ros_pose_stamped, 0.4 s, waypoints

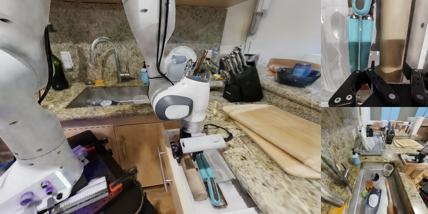R 389 -232 63, 0 0 -100, -82 57 0, 61. Camera 40 -432 508, 62 63 -46, 71 -70 0
pose: {position: {x: 0.3891, y: -0.2317, z: 0.0625}, orientation: {x: -0.463, y: 0.886, z: -0.001, w: 0.001}}
gripper: {position: 0.0608}

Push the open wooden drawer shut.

pose: {position: {x: 0.3861, y: -0.2312, z: 0.1067}, orientation: {x: -0.463, y: 0.886, z: 0.005, w: -0.001}}
gripper: {position: 0.0600}
